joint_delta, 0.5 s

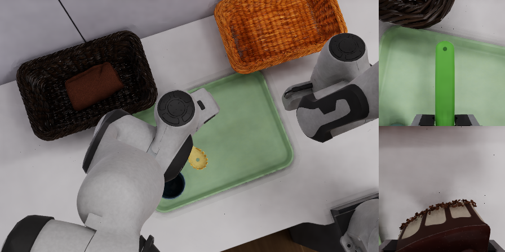R joints -5 20 6 -157 -3 165 53, 328 -312 88, -21 2 -98, -7 -100 0, 57. L joints -30 22 -8 -141 8 162 -13, 368 36 123, -1 0 -100, 24 -97 -1, 16. Camera 208 71 1427, 12 -5 -99, -32 -95 1

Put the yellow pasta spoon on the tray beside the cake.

R500500500500500500500498 L435654564541507623477497
